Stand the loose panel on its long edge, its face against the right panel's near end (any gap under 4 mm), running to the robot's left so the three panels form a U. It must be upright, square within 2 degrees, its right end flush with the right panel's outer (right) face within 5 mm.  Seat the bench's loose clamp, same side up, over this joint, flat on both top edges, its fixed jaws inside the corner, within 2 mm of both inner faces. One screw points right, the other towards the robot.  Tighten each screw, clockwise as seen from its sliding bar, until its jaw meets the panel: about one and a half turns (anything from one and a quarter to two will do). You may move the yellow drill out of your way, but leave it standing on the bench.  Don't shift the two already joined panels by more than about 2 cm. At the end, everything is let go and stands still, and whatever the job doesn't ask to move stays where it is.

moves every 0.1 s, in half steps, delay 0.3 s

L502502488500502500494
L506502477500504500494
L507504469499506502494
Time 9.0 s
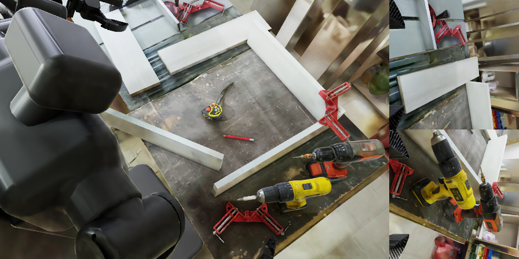C565 R564689262536560571589502454105e458665214 L445688448578558525530500405105e378678357

L508504468500508503500e476492486
L508506468500508503500e473490486
L507506469500506503500
L508504471500506500500
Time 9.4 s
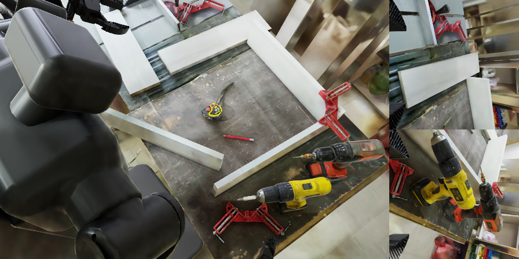C565 R564689262536560571589502454105e458665214 L446688443578558522527500404099e376678355

L507504475500506500500
L506506474499506502494e475488490
L508504471499506502494e470486489
L504506470500506503495
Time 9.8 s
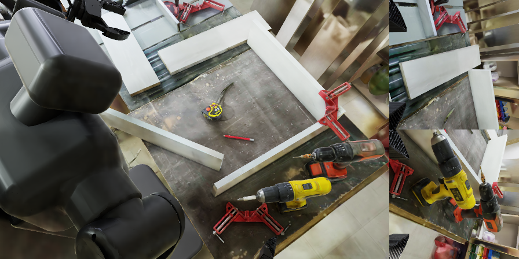C565 R564689262536560571589502454105e458665214 L447689438578559519523501403099e373676352

L507506469500506503500
L508506468500506500500
L507504469500508500500
L507504469499508502500e471484492
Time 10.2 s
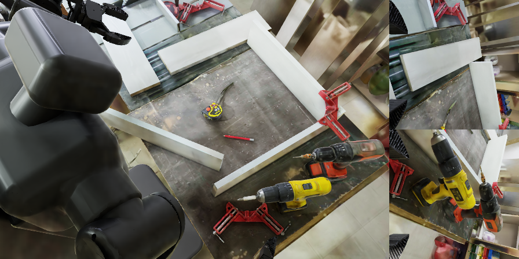C565 R564689262536560571589502454105e458665214 L449689432578560516519501402093e369674350

L507504475e470482496
L503506474500504503494
L505506471499506502494
L508504468499508502495
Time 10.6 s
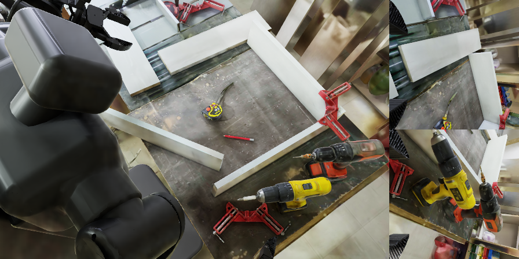C565 R564689262536560571589502454105e458665214 L450690427579560512515501401093e366673347

L508504468499506502500
L508504468500506500500e475482490
L507506469502506501500e471480492
L505508468500508503500
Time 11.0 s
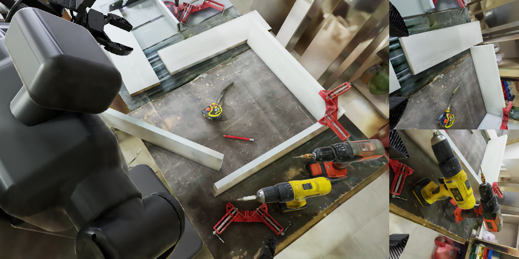C565 R564689262536560571589502454105e458665214 L451690421579561509511500401088e363671345

L506504474499506502500
L507504475499506502494
L508504471499506502493
L507504469502506501494e475480496
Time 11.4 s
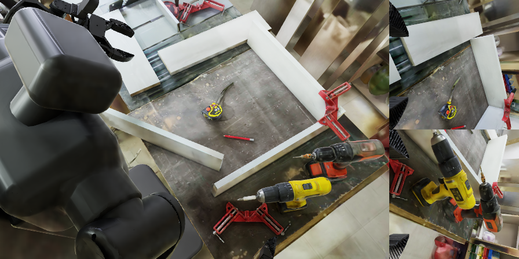C565 R564689262536560571589502454105e458665214 L453691416579561506507501400088e360668343

L507504469502506501500e473478496
L503506467499508502500
L508504468499508502500
L508504468499508502500
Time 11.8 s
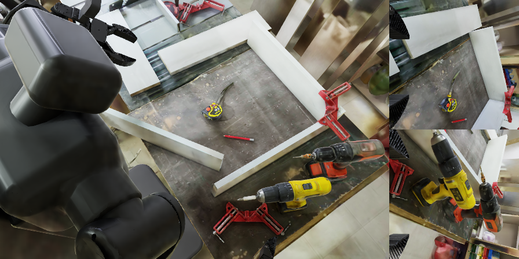C565 R564689262536560571589502454105e458665214 L454692411578562503503502400082e357666342

L506504474
L504504475502504501494e480482499
L507504472502506501494e479480501
L506506467499508502495
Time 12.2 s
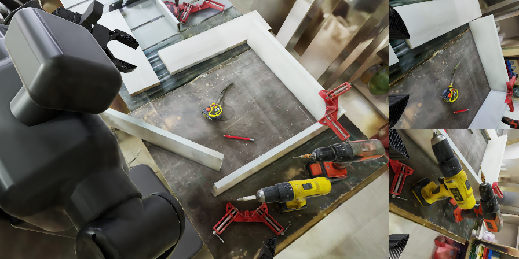C565 R564689262536560571589502454105e458665214 L455692405578563499498501400082e355664341

L508506468499506502500
L507504469499506502500
L507504469500508503500
L507504469500508503500e482482503
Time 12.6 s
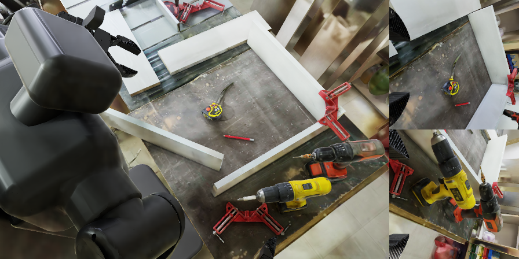C565 R564689262536560571589502454105e458665214 L457693399578563497495501400076e352661340

L506504474e483482505
L504504473500506500494
L505504471500506500494
L507504469499506502495
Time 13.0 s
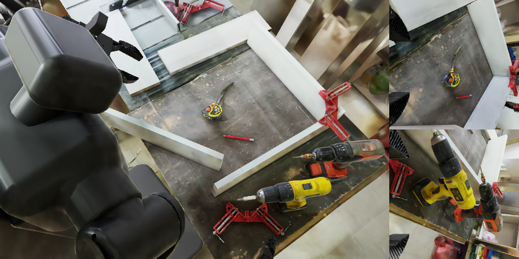C565 R564689262536560571589502454105e458665214 L458694394577564493490501400076e350659340

L508504468499506502500
L507506469500506503500
L507506469502508501500
L507504469500508500500
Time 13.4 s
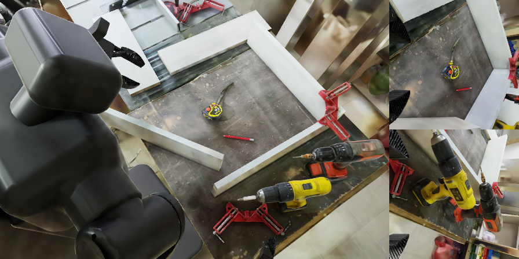C565 R564689262536560571589502454105e458665214 L459694388576564490486501401071e348657340

L504504475
L504504475500504503495
L505504471500506503495e491490511
L508504468499508502500
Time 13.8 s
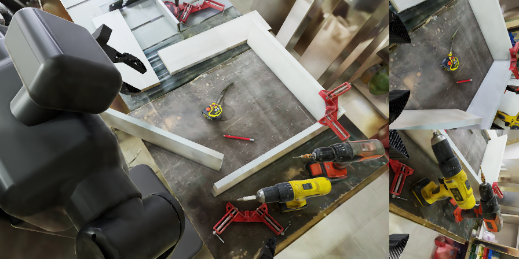C565 R564689262536560571589502454105e458665214 L461695383575565487482501402071e347655340

L508506468499508502500
L508506468500506500500
L505506468500506500500
L505504468499506502500
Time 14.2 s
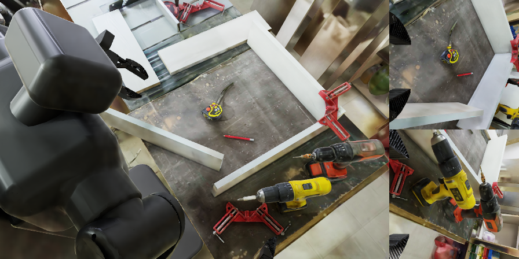C565 R564689262536560571589502454105e458665214 L462696377574566484478501403067e346654342

L504502475
L506504474500506500495
L505506471500508503495
L507506469500506503500
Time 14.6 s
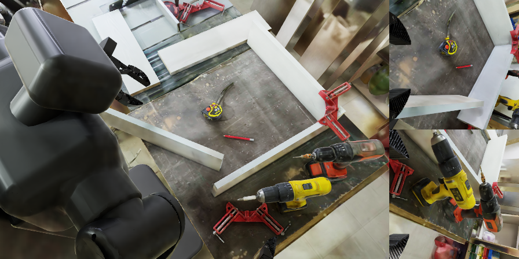C565 R564689262536560571589502454105e458665214 L463696372573566481474501403067e345653343

L509504469500506500500
L508504468500506500500
L507506469499508502500
L507506469499508502500
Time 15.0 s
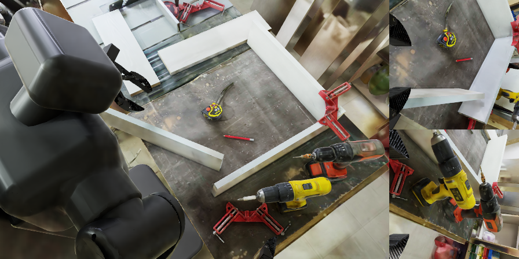C565 R564689262536560571589502454105e458665214 L465698366571567478470501405063e344652345

L506504477
L505502478500504500495
L505502478499504502495
L503504480500504503500
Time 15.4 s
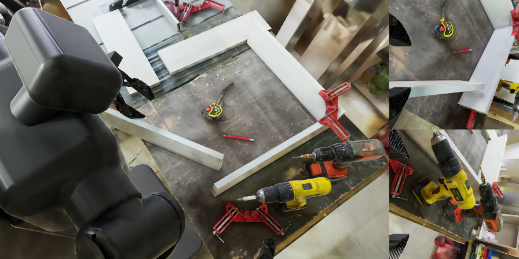C565 R564689262536560571589502454105e458665214 L466699361570567475466501406063e344652347

L505502481
L504502483500504500500e503504497
L504502485e504506495
L506502487500504500500
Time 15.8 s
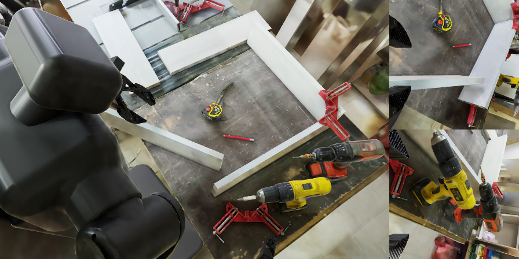C565 R564689262536560571589502454105e458665214 L467699357569568474464500407058e344652349

L504502488
L502502491
L502502491
L502502488500502500500
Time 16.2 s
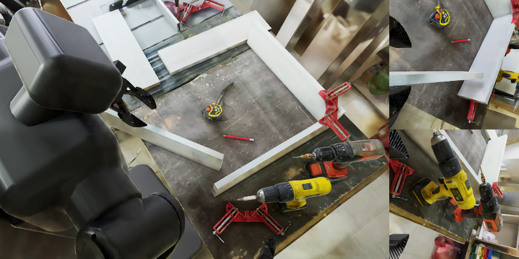C565 R564689262536560571589502454105e458665214 L467700354568568472462500408058e345653350

L502502488
L502502491500504500500
L502500491
L503502490e506508492
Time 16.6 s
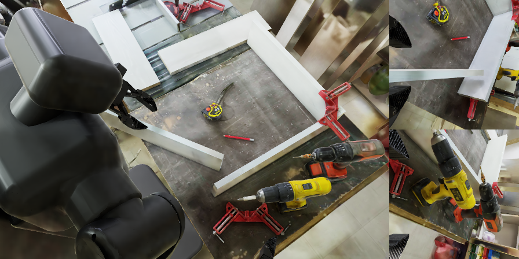C565 R564689262536560571589502454105e458665214 L468700352568568471461500408058e345653350

L503502490e508510491
L503500487499502502500
L502502491
L502500494
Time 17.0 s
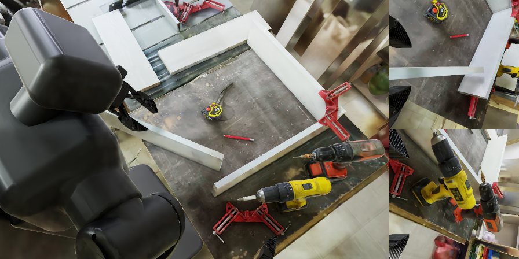C565 R564689262536560571589502454105e458665214 L468700351567568470459500409058e346654350

hold
hold
hold
R503502503e503502500
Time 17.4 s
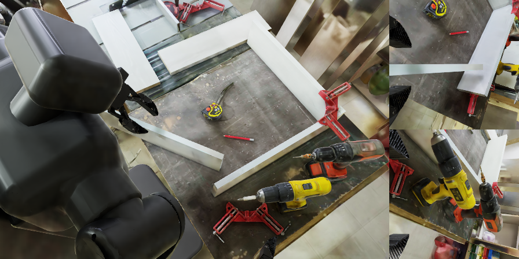C565 R564689262536560571589502454105e459665214 L468700349566568470459500409058e346655351

R509504508503496497500e510506503
R520508516505490494500e522510505
R528514523509484492500e533516506
R535518530510480490500e544518509
R538524536512478489500e551520513
R537526543510476488500e557520515
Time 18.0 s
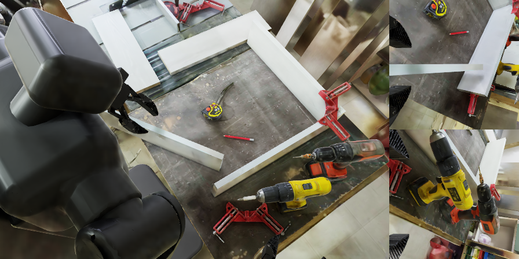C565 R567690265534556576591499460105e462666215 L468701349566568470459500409058e346655351

R535532546508474486500e560520518
R531534548510472485500e565518519
R526536544507470485500e566514520
R520538542504472485500e566510520
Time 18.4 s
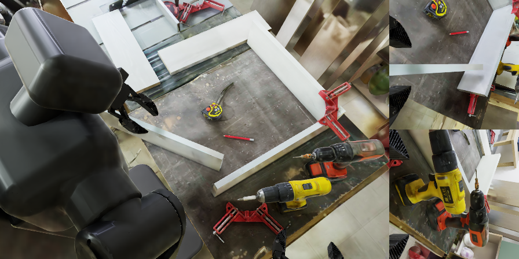C565 R574695273525548584597492476105e472670218 L468701349566568470459500409058e346655351

R519536541504472485500e565506519
R511536534503474487500e560504518
R507532529501476486500e553502517
R502528522499480489500e547500515
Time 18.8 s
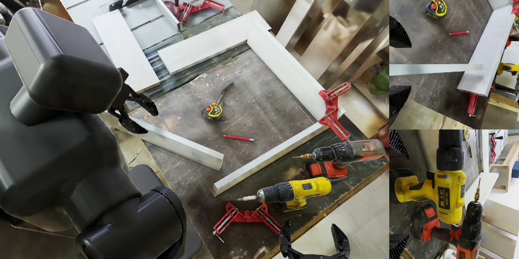C565 R578702281511542590598481496105e484672221 L468701349566568470459500409058e346655351

R502524517499484492500e538498513
R501518511499488492500e531498509
R501512506498492496500e519498505
R500504503e510498503
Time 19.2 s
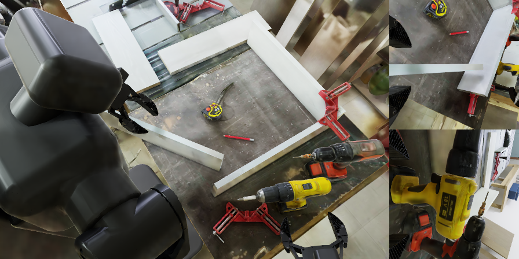C565 R579708286502542591596473511105e493673224 L468701349566568470459500409058e346655351

hold
hold
hold
hold
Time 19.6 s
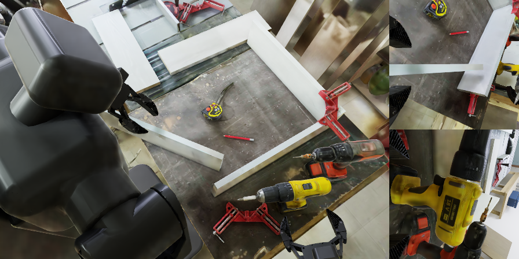C565 R579709287500542591595471514105e496673225 L468701349566568470459500409058e346655351

R500506510500500500476 L503508497500500500493
R499510520500500500476 L504516495500500500493
R498510524502500501480 L504518495500500500495
R497510523502500501490 L504518495
R498510519 L504516495
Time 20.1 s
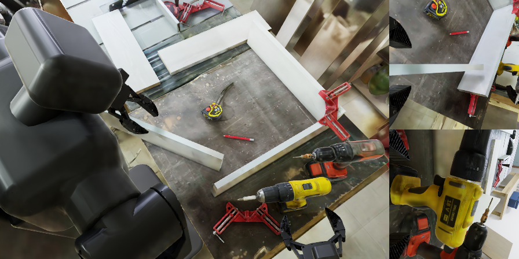C565 R579710289499543590595471514091e496673226 L469702349566568470459500409054e346655351

R499510517 L502514494
R499508517 L504512495e503504484
R499506514e500500497 L503510497e504506483
R497504513501500498491e500498497 L503510497500500500489
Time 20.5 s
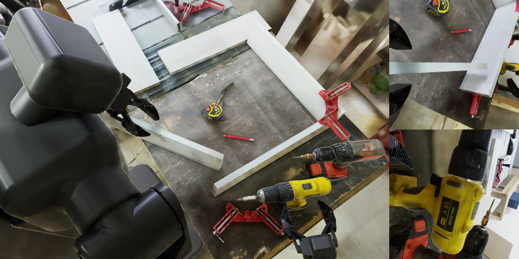C565 R578712292499543590595471515082e497674227 L469705348566569470459500409053e347655350

R498506509500500500491 L501512498500500500489
R498506509500500500493 L501510498500500500492
R501506508 L501510498
R501504508 L501508498
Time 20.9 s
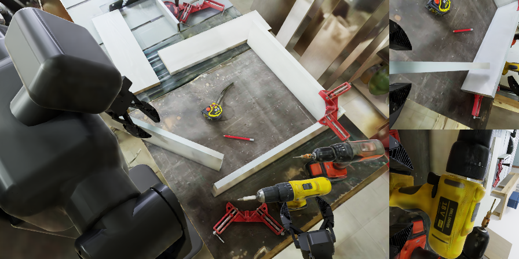C565 R578713295499542591595471515076e497674227 L470707348566569470459501409045e347656348

R500504510 L501508498
R500504510 L501508498e501502483
R500502510 L501508498e502502481
R499502507 L500510497
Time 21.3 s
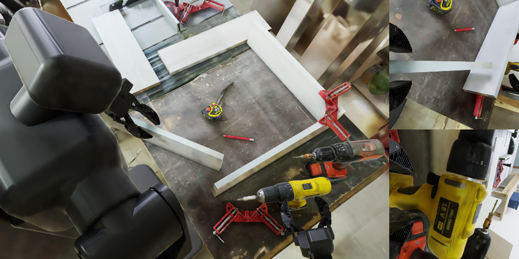C565 R578714296499542591594471515074e497674228 L470709348566569471459501409043e347656348

R499504507 L498510499
R501504508 L498510499
R500504510 L501508498
R500502510 L501508498
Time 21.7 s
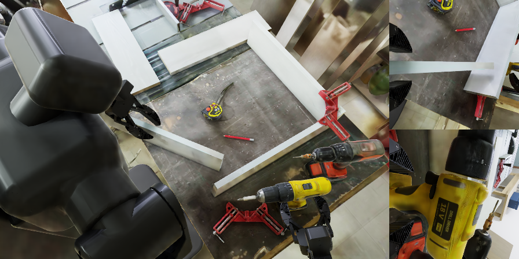C565 R578714297499542591594471515074e497674229 L470711348566569471459501409043e347656346

R500502510 L501508498
R499502507 L501504498
R499502504502502501460 L501502498498500499460e503502487
R500500503502502501460 L501500498498500499460e502502488
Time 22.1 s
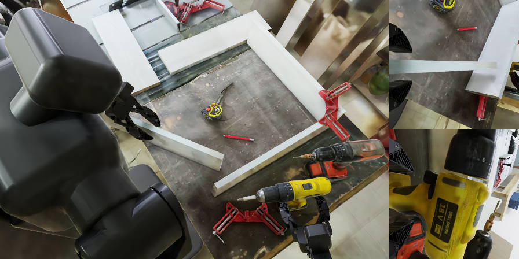C565 R578715299499542591594471515074e497674229 L470713348566569471459501409043e347657346

R500500500500500500460 L499502502500498500467
R497502500500500500460 L499502502500500500482
R496502502500500500460 L499502502500500500482
R497502500500498500460 L499500502500500500482
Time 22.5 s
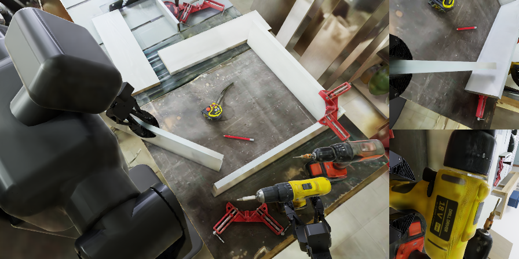C565 R579715299500542591595471513044e497675230 L470713347567568470459501409019e348657345

R497502500500500500460
hold
hold
hold
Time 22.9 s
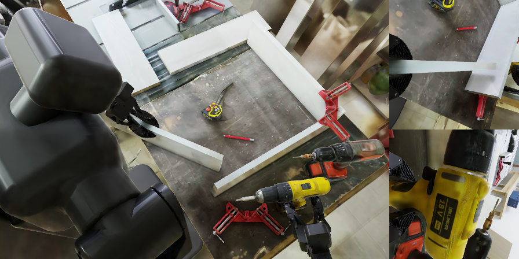C565 R578715299500542591595470514044e497675230 L470713347567568470459501409019e348657344

hold
R500498500500504500490 L500488500
R501492498500510500490 L500476500
R503486497500512500490 L503466500
R505482497501512498490 L507460498
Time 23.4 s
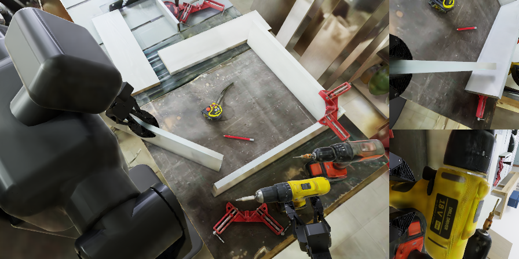C565 R578715299501542591595471513044e496675229 L469712348566569471459500409019e347656344

R508480499503512497490 L508464496
R514478496503524497490 L516476503501516496490
R519478492503534497490 L522484508500530497490e533536552
R519478492504538495490e434498486 L528488520503534497490e543540565
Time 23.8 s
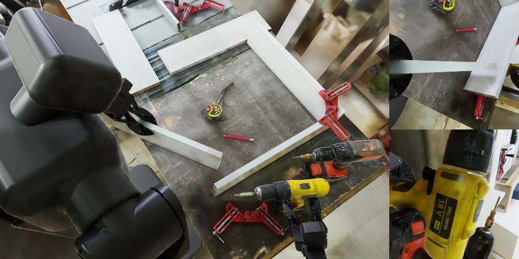C565 R578715299507543590596472506044e489676229 L469708348566570471460500408019e349658347

R518478494502538494490e438492478 L530488524502532494490
R511480496501536496490 L528490520501534496490
R508478499504536495490 L526492518503534497490
R514478496504536495490e448494497 L526492518503534497490
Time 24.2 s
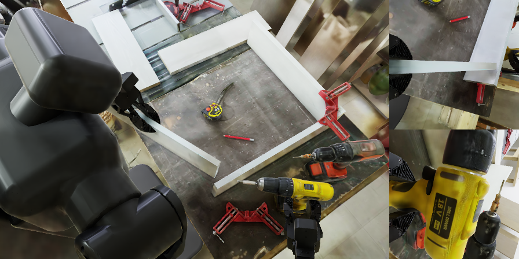C565 R581715296531544584594472480044e478676228 L472707350557569456441498420019e355663357

R517478495504536495490e456488488 L523492513501536496490
R512482497501536496490 L524492514501534496490
R512482502502536494490 L524492514500534497490
R510488503504524495490e480494497 L526492500500522497490
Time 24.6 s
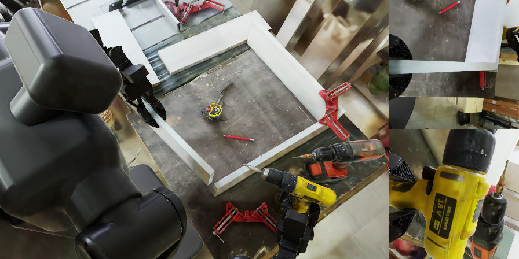C565 R583715294552544573585472456044e466676229 L475707353545569444423499436019e364666371

R507494503503512497490e503488471 L528492487503508497490
R504500501500506497490 L524492473
R506500499500506497490 L520492475
R506500499e512488469 L519492479
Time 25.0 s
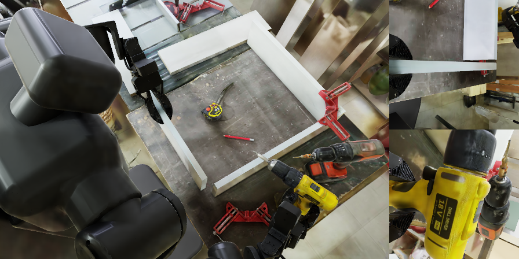C565 R584715294565543562575471441044e460675230 L479707354537569438415499448019e372668379

R504498498e521482455 L519492479
L519492479
L518490481
Re519484467 L517490483
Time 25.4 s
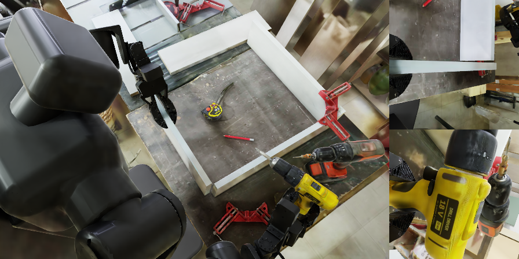C565 R585715295567542561573471439044e462673225 L482707351537569438415499448019e375670379

Re526478454 L513492487
L508498491
L505502497
L505504497
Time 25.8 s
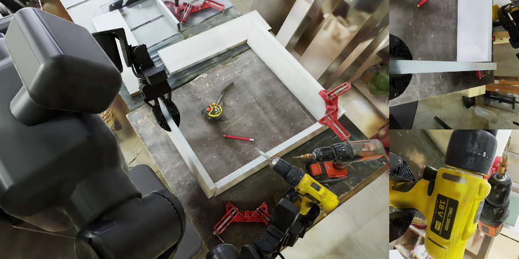C565 R585715294567542561574471439044e464671221 L485707348537569438414499448019e378671378

Re523480465 L504504495
Re526478462 L503504493
L502504494
L502502494
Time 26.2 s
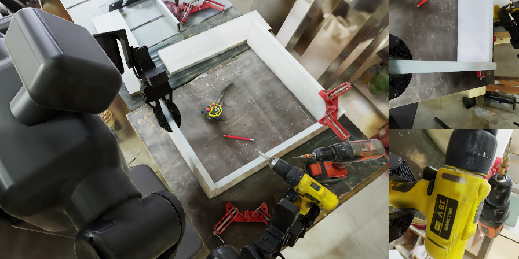C565 R585715294568542560573471438044e466670218 L485709349537569438414499448019e378671378

L504502495
L505502494
Re516486480 L505502494
Re515488481 L504502495
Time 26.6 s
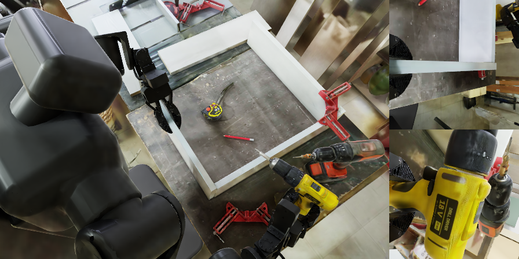C565 R585715294567543560573470439044e468668215 L485711349537569438414499448019e378671378

L504498495
L502498494
L502500494
L504502495
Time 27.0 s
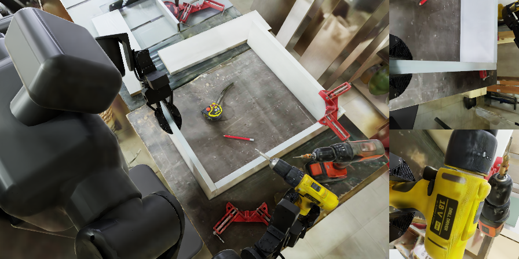C565 R585715294567543560573470439044e469666213 L485712349537569438414499448019e378672378

L504504495
L503504497
L501504496
L500504497
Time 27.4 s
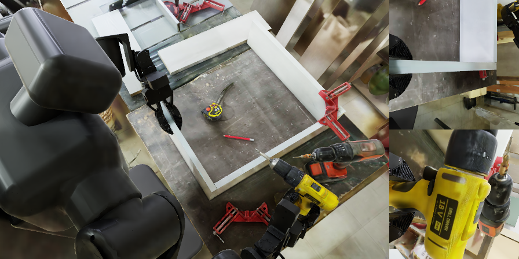C565 R585715294567542560573470439044e470666213 L486712348537569438414500449019e378672377

L500504497
L500504497
L500504497
L500504497
L500504497
R499500502500500500522 L500504497
R499500502500500500522 L500504497
R499500502500500500519 L500504497
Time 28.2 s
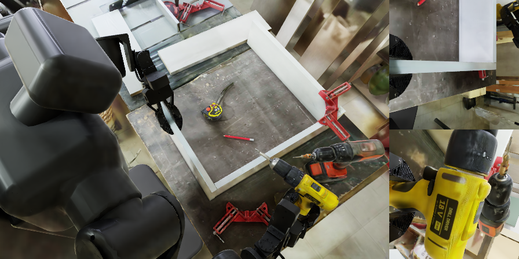C565 R585715294567542560573470439044e470666212 L486712348537569438414500449019e378672377

R501502498500500500509 L500504497
L500504497
L500504497
L500504497
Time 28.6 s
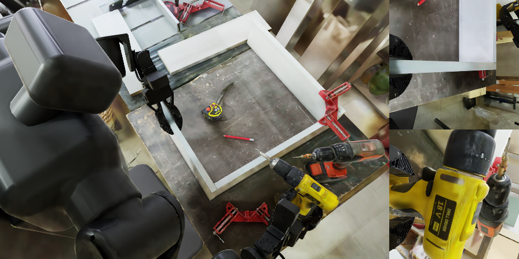C565 R585714295567542561573470439063e469666212 L486712348537569438414500449019e378672377

L500504497
R473478473 L500504497
R444454448 L500504497
R448464453495490503500 L500504497
R464486471488480506500 L500504497
R478490480488478503500 L500504497
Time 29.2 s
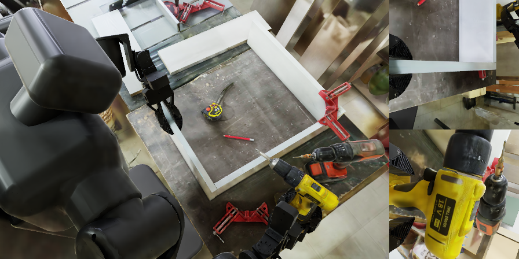C565 R580710290567542561573470439064e467663209 L486712348537569438414500449019e378672377

R480496484486476504500 L500504497
R480502487485470506500 L500504497
R483504489485468506500 L500504497
R486508486484468507500 L500504497
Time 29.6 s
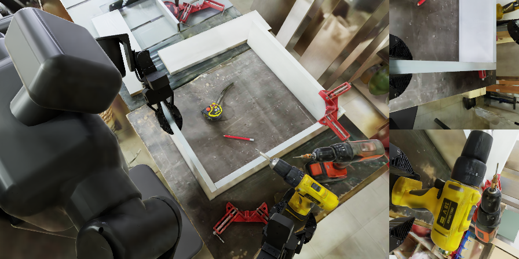C565 R574708286555550567583469454064e466654202 L486712348537569438414500449019e378672377

R486510489482468506496 L500504497
R489508488482468506500 L500504497
R486510489484468507495 L500504497
R489510488485468506500 L500504497
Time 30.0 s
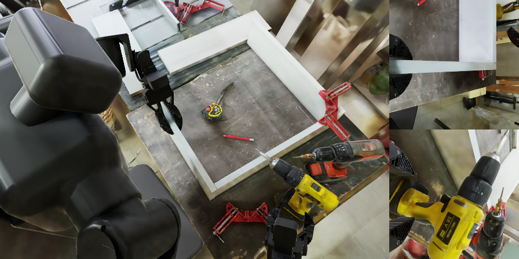C565 R570710284536560572593470478064e475648196 L486712348537569438414500449019e378672377

R490512490485468506500 L500504497
R490512490482468506500 L500504497
R491512492482468506500 L500504497
R489514494485466506500 L500504497
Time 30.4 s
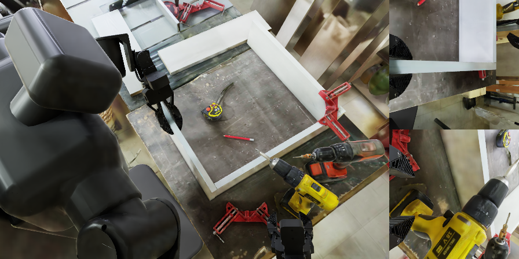C565 R566712282515569571597474504059e487642193 L486712348537569438414500449019e378672377

R492516494485468506500 L500504497
R495518493485472506500 L500504497
R495512496489480504500 L500504497
R495512496492482504495 L500504497
